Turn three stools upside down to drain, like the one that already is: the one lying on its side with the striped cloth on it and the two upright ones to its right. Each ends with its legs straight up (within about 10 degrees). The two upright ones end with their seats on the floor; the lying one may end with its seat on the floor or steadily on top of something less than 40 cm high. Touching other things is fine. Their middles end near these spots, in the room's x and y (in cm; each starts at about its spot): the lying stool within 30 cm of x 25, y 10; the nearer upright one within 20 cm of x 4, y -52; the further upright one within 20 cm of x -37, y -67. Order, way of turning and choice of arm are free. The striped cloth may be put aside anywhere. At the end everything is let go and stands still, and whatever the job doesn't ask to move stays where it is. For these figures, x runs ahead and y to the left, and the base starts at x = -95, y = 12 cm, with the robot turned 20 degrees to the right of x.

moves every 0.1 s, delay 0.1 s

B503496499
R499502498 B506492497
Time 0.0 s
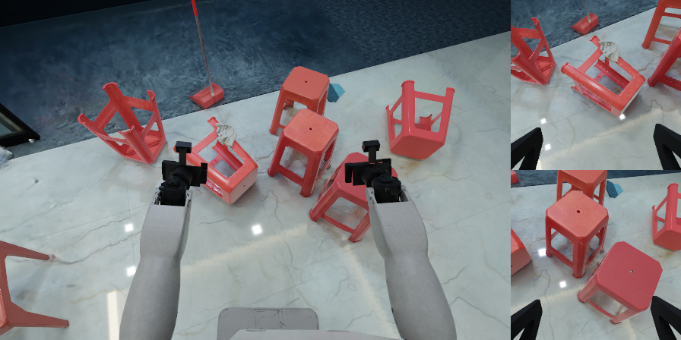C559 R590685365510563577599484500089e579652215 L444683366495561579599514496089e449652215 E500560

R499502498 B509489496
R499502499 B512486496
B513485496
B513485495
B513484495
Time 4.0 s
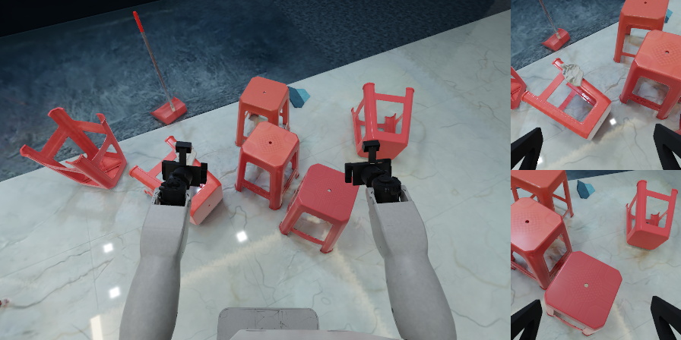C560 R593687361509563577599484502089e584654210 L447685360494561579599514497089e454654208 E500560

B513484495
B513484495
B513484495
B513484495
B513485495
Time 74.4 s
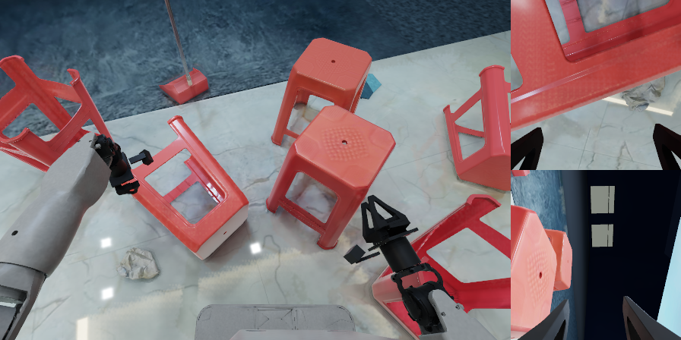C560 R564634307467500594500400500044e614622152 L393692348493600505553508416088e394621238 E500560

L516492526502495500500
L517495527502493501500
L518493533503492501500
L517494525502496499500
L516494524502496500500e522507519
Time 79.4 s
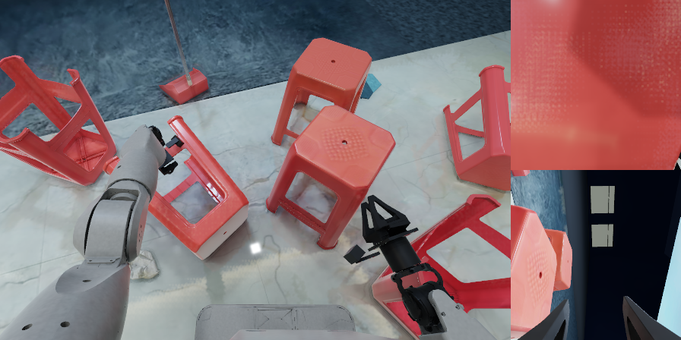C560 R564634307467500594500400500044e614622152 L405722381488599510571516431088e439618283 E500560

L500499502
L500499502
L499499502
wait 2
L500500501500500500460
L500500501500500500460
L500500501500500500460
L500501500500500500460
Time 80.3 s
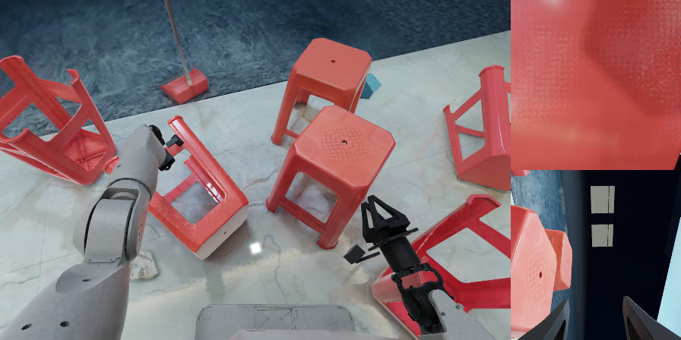C560 R564634307467500594500400500044e614622152 L405721382489599511571516431041e440618283 E500560

L499502500500500501460
L499502500500500501460
L499501500500500500460
L502493500502501502490
L504489500502501503490
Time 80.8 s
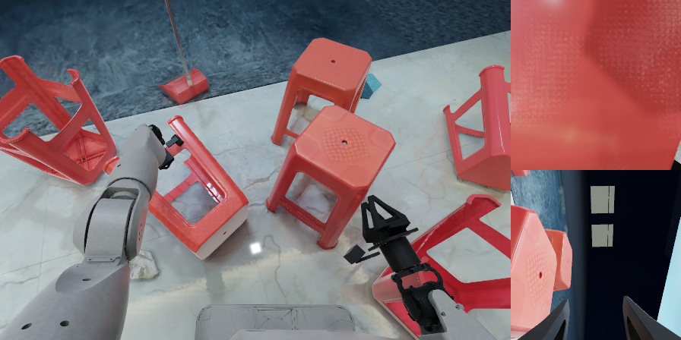C560 R564634307467500594500400500044e614622152 L406721382488599511571516431041e439619282 E500560

L508480500505502505490
L509467507507504507490
L509455515510506509490
L501450530512508510490
L494447541513508510490
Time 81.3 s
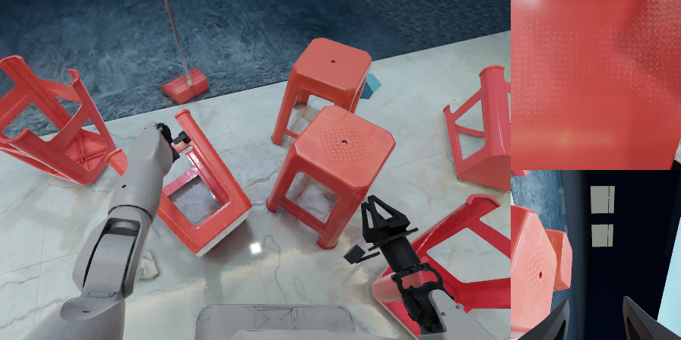C560 R564634307467500594500400500044e614622152 L413709384479595522562530428041e437628270 E500560

L489449550513509509490
L488449556514510509490
L487456553513510507490
L486463546511509506490
L487471537509508505490
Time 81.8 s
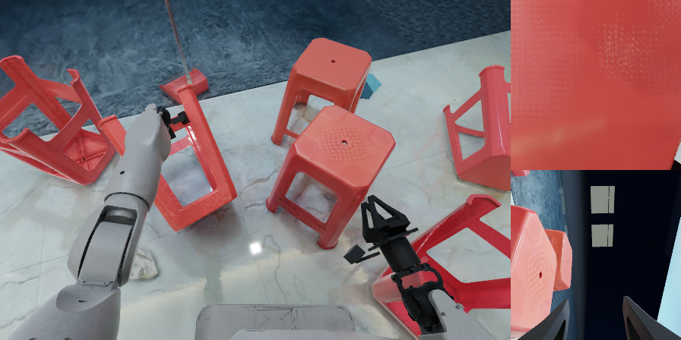C560 R564634307467500594500400500044e614622152 L408694403472586543545551427041e436625274 E500560

L486474534509508504490
L484472536512510505490
L487474529510507504490
L483470525514506506490
L480468523518509507490
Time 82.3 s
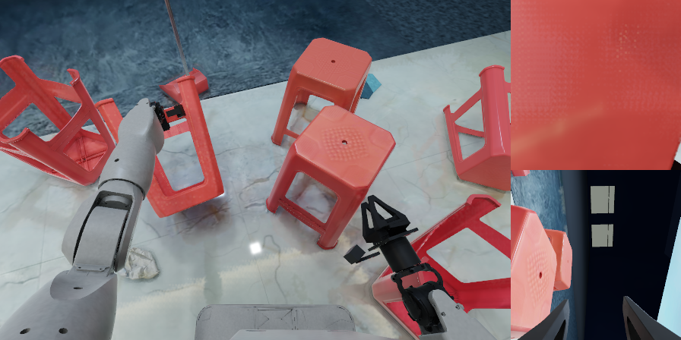C560 R564634307467500594500400500044e614622152 L403689414475578557531563429041e434621277 E500560

L485473508517508507490
L488480497513503506490
L494486487512502505490
L499489490509503503490
L503491484510502504490
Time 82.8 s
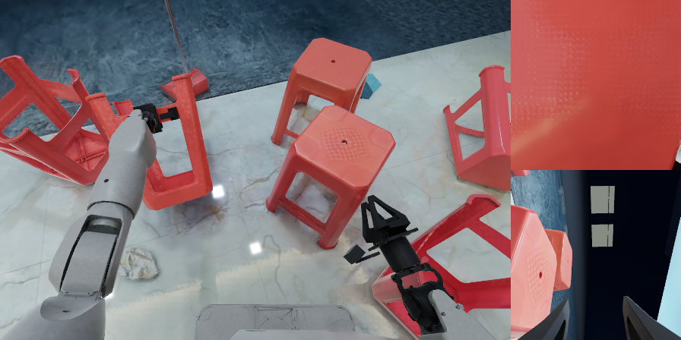C560 R564634307467500594500400500044e614622152 L400683412475563573521577440041e428628266 E500560

L501492489508501503490
L503493481510501504490
L505494474510501505490
L508496466512500505490
L508500465512500505490
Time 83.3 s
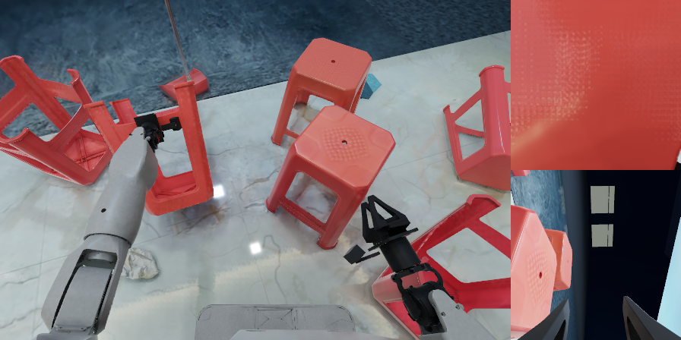C560 R564634307467500594500400500044e614622152 L404681401474552582517586451041e426636250 E500560

L508503464511500505490
L509506463510500504490e495513456
L509508462510500504490e496511457
L508509462509500504490
L509512462508500504490
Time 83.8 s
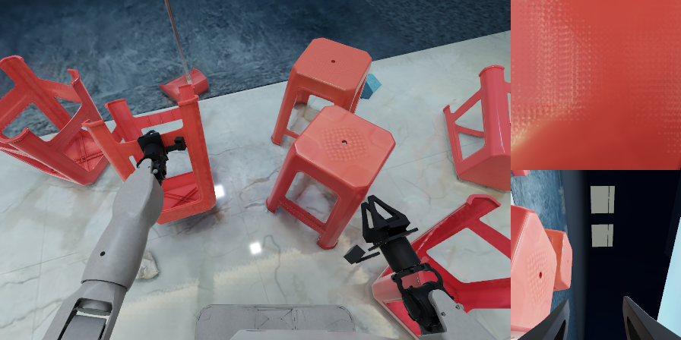C560 R564634307467500594500400500044e614622152 L409681386472535589511594467041e425642231 E500560

L509515462508500504490
L505514470505499503490
L505518469502499502515
L506523466501499501515
L504521472500499501514
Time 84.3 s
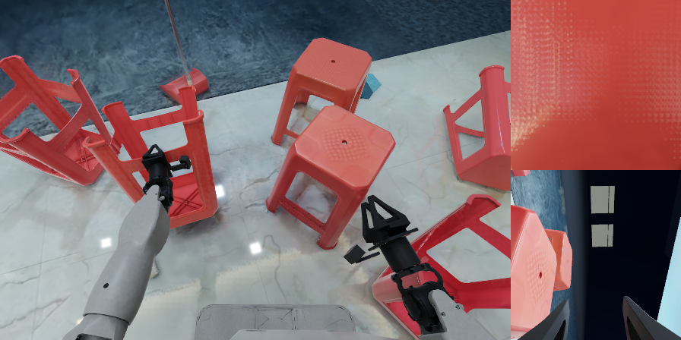C560 R564634307467500594500400500044e614622152 L413682373471521593507598480046e427645216 E500560

L507523472500500501509
L509520471501500501507
L507517477
L508522475500500500505
L508523473501500500500
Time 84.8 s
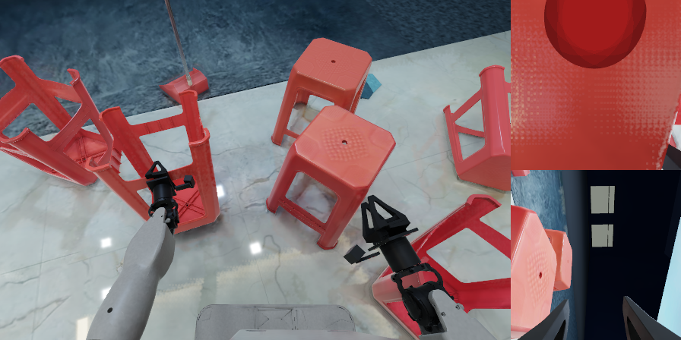C560 R564634307467500594500400500044e614622152 L416690359469516594504599484062e430646205 E500560

L509525471501500500510
L509528470500500500508
L508527474500500500513
L506526477500500500510
L505524479499500500514
